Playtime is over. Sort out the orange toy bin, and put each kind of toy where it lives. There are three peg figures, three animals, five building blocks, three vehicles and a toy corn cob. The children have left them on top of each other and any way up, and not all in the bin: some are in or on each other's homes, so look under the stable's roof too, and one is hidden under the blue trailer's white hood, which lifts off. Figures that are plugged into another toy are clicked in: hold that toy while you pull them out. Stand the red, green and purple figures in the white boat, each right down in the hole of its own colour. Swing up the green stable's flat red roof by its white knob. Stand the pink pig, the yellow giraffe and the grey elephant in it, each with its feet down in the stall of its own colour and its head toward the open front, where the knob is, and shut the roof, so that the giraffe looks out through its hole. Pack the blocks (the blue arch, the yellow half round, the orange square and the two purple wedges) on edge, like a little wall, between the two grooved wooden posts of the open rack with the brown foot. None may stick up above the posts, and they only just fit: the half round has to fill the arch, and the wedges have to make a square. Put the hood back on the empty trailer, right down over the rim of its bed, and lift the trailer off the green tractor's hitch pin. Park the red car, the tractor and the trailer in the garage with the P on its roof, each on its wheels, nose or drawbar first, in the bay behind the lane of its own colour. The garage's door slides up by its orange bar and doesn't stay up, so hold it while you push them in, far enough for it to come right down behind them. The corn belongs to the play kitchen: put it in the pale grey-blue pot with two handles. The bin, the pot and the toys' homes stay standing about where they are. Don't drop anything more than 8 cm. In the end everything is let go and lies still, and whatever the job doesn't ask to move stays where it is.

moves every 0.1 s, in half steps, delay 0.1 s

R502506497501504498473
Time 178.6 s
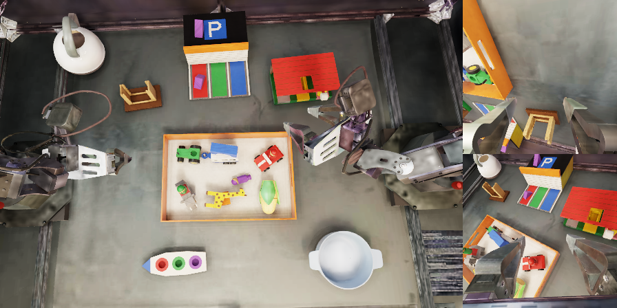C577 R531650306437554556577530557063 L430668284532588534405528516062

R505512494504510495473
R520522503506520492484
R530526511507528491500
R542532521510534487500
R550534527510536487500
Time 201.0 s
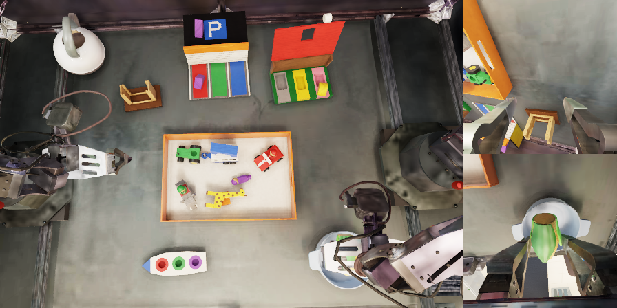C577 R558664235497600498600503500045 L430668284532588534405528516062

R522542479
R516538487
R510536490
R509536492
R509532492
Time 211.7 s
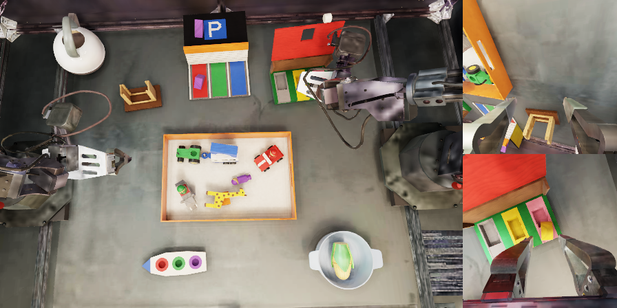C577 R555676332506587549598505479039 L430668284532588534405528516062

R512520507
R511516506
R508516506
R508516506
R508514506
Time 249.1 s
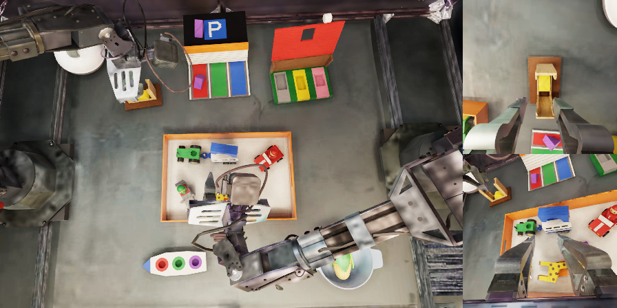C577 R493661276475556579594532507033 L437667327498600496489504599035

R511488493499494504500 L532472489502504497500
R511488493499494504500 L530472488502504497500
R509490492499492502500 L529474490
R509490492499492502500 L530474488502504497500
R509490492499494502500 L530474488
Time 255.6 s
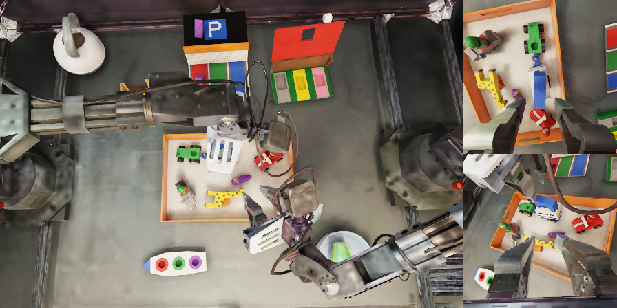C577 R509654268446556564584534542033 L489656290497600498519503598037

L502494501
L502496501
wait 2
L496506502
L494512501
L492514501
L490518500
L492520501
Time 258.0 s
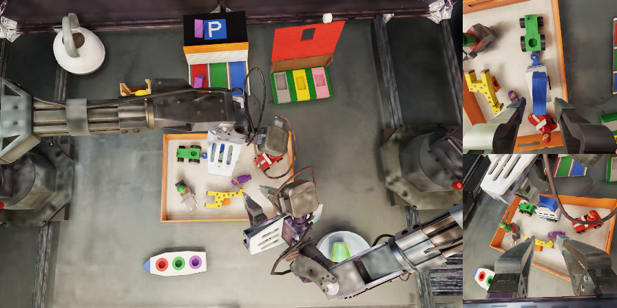C577 R509654268446556564584534542033 L490663290500600498519502598037

L494526501
L494522501
L493522502
L493520502
L493520502
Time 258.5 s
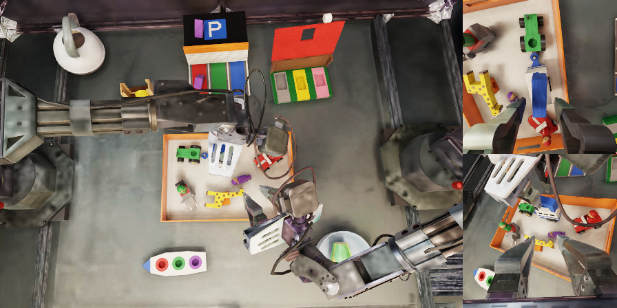C577 R509654268446556564584534542033 L490664290499600498519502598037

L493516502
L493512502500498503473
L496508502500498500473
L497504500500498500484
L499502502500498500491
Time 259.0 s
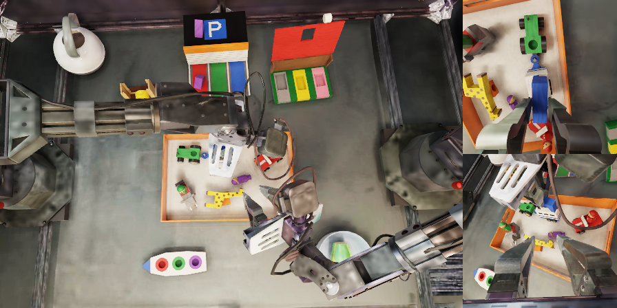C577 R509654268446556564584534542033 L489666290498600498519503598019

L499502502500498500491
L498502503500498500491
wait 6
L498502503
hold
hold
hold
R502500501 L502496501
L505492504
R499500504 L497484510
R498498506500498500500 L489480514497496500490
R497500508 L484472520497494500490
R498498506 L485472522
R494500513500496497500 L482472519498496496490
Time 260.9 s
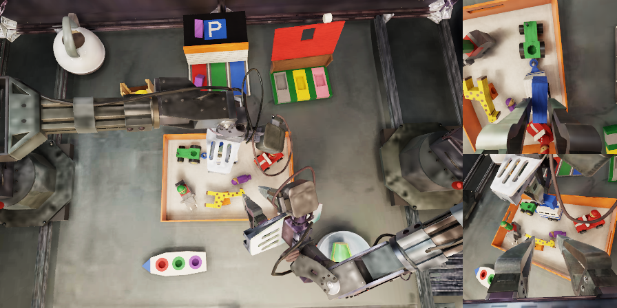C577 R508654267445556562584535542033 L487665292496600496517504598019

R490500515499494494500 L478472518
R487498520499494494500 L477472520498496496490
R485498519501494496500 L477472523497494498490
R486498517500494497500 L475474521497494498490
R486500517499494494500 L473474522495494496490
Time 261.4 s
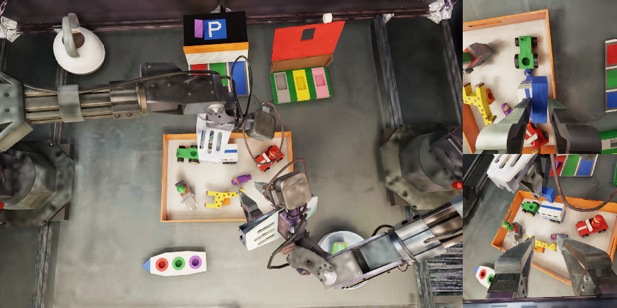C577 R506654270444558559582533546033 L482663296495600494515506599019

R486500517499494494500 L475474518497496498490
R485500519498492496500 L477476520498496496490
R482498519498490496500 L475480518497496498490
R483496522498490496500 L474478520497496498490
R483496525501490496500 L474480523497494498490
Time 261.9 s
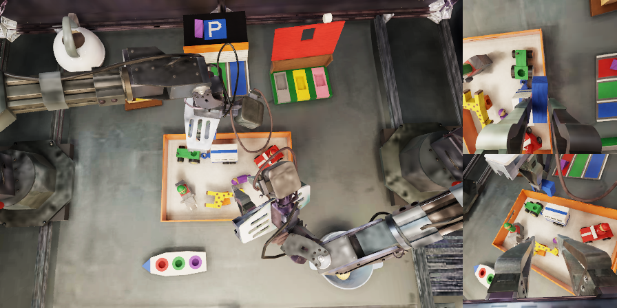C577 R502653272442560555580531551033 L477661300495600491512509599019

R481496523501490496500 L473480522497494498490
R481498523501490496500 L472480519497494498490
R480496522498490496500 L471482520497494498490
R484498520500492497500 L476482517
R485496519500492497500 L478482518497496498490
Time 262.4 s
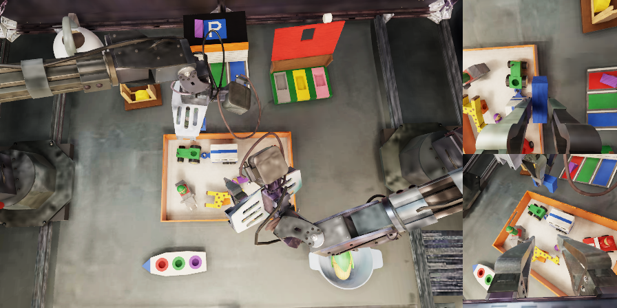C577 R498653277439562550577529558033 L471660305495599489508512599019

R485496519500490497500 L476484517
R484494520501490498500 L474484520497496498490
R486496524501490498500 L473486522496494499490
R486494524501488498500 L471486520496494499490
R484494523501488498500 L472486519497494498490
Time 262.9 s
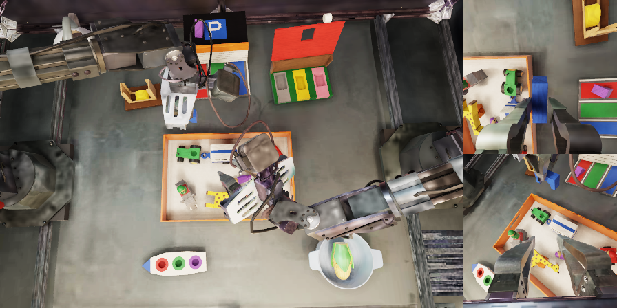C577 R495652280437563545572527564033 L466659309495599486505514599019

R484494523501490498500 L472486519497494498490
R487494520501492498500 L476486517
R488494521501492498500 L476488517497496498490
R488494521500490500500 L476488514496496499490
R488492521500490500500 L472490516
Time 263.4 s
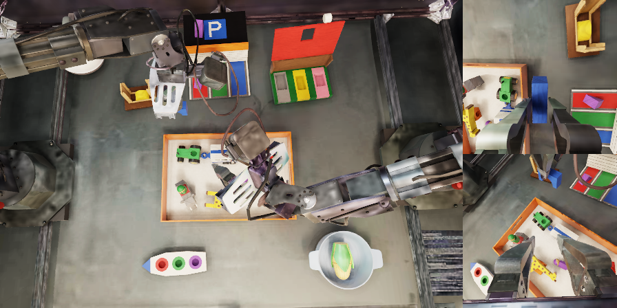C577 R492650284434563540567525570033 L460659313496598483502517599019

R488494524503490500500 L471490518497496500490
R490494523503490500500 L471490518497494498490
R490494523503490500500 L471490518497494498490
R488494521503490500500 L471490518497494498490
R488494521501490498500 L475490516
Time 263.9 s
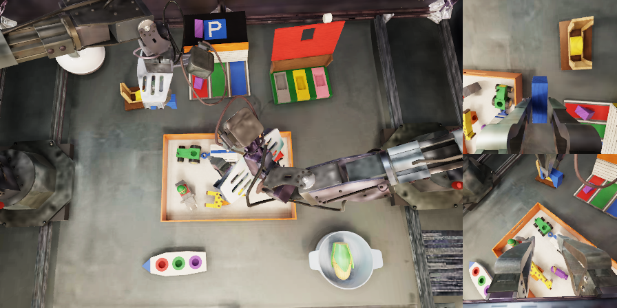C577 R489649288431563536561524575033 L454659317495598480498520598019

R491494521503490500500 L475492516497496500490
R491492521502490501500 L473494514497496500490
R491492524503490502500 L472494516496496499490
R493494525504490501500 L471494518496494499490
R494496523504490501500 L471494518496494499490
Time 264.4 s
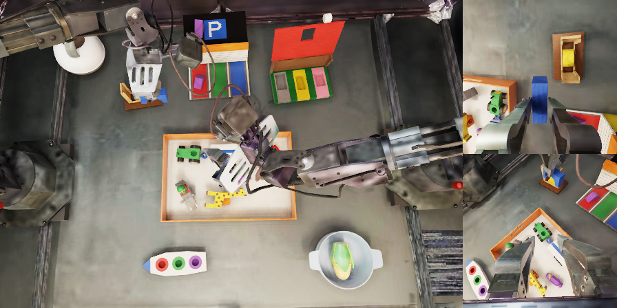C577 R487647292428562532555522581033 L448659321495597478495522597019

R493494522504490501500 L471494518496494499490
R493494522504488501500 L471494518496496499490
R494494521503492500500 L476494514
R494494523504490501500 L476494514497496500490
R493492528506488502500 L473494514497494500490
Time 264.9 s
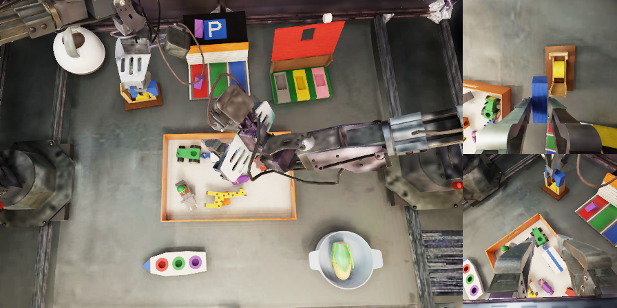C577 R485646296425560528548519586033 L443659325496597475492525597019

R494492533506484502500 L471496518496494499490
R496492537506484502500 L472496519496494499490
R495494535505488504500 L475496516
R498494532508488503500 L484496510
R499496533510484503500 L491496505
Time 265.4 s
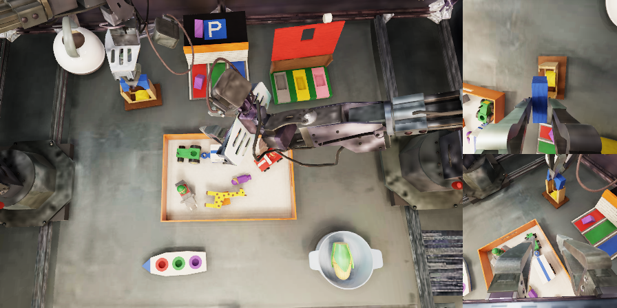C577 R484645303422558523537514592033 L437660329496596473488527596019

R500494536510484503500 L495494503
R501494537510484503500 L495496503498498499490
R500496528506488502500 L498496503
R503496525508488503500 L498496503
R508498529508486503500 L500496500
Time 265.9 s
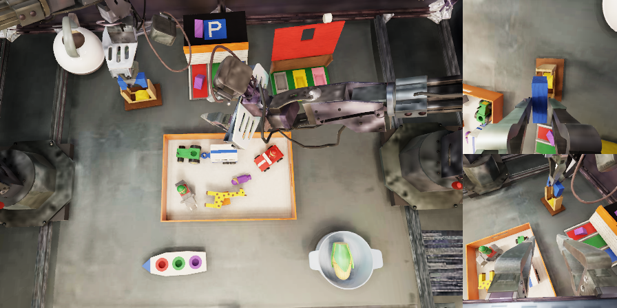C577 R483643309419555518525506597033 L436660330497596472488527595019

R509500533509484505500 L501496498
R510500536511484506500 L501496498
R513500536511486506500 L501496498
R514500531511486506500 L502496501
R515502532508488506500 L500496503
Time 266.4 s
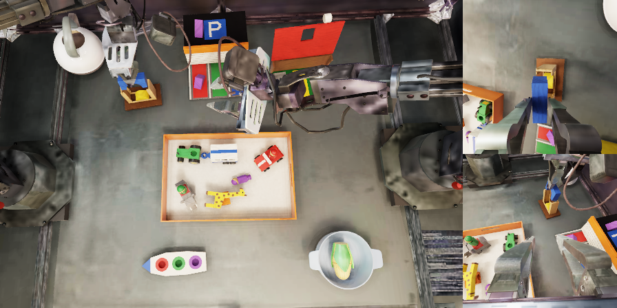C577 R485643316416552512511496599033 L436660330497596472488528595019

R515502532508488506500
R510502526506492505500 L502496501
R511502524506492505500 L502496501
R514502521508488506500 L500498503
R516504528509488507500 L503498502
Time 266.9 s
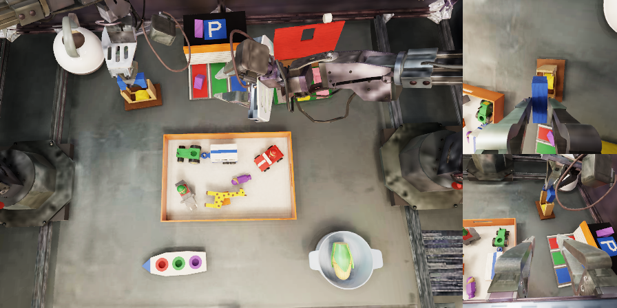C577 R488644321413549508502488599033 L436660330497596471487528595019

R518508529508490506500 L502498501
R514506524506492505500
R514510521505492504500
R513510518505494504500
R512512517505494504500
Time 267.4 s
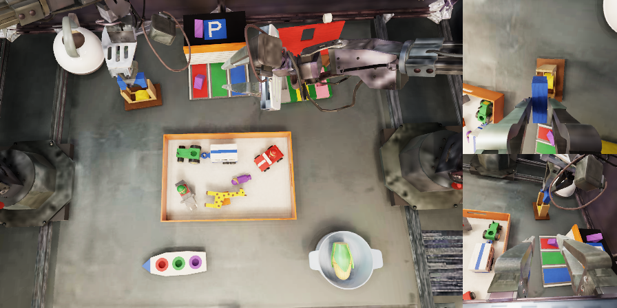C577 R491643326411545504494479598033 L436659330497596472487528595019

R512514517502496504500
R510512516502496504500
R510516516500498503500
R509516515500498503500
R509516515
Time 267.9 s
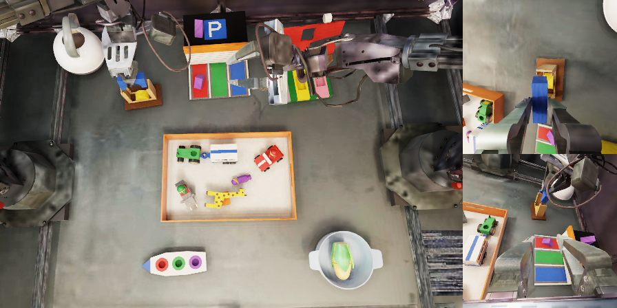C577 R493643328409542502489472595033 L436659330497596472487528595019

R507516513499500502500
R506514512
R506516512497498500500
R507514513498498503500
R507512513500498503500
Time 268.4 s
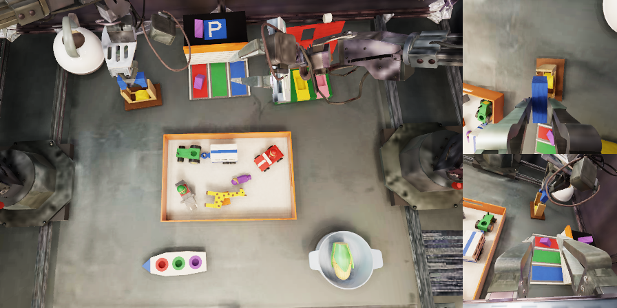C577 R495643330409541500487469594033 L436659330497596472488528595019

R507512513
R507514513499500502500
R507514513499498502500
R506514512499498502500
R503512510
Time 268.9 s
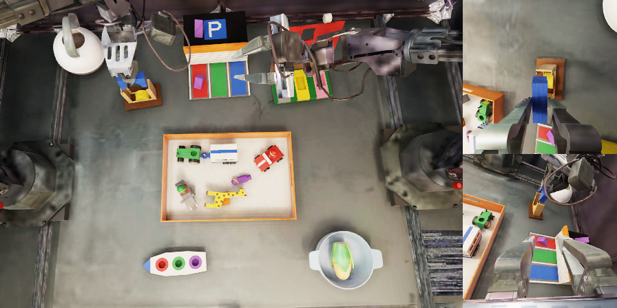C577 R496643331408539499485466593033 L436659330497596472488528595019

R499510507
R498508506
R498508506
R498508506
R498508506
